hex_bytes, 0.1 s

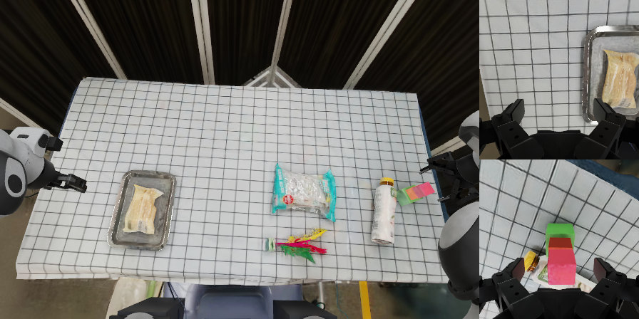R 606 742 218, -23 97 -9, 36 -1 -93, 85. L -445 683 187, 0 100 0, 100 0 -9, 85. Camera 865, 3 93 37, 100 -3 0

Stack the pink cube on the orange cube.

7D17FA750800800800000800800800800800800000
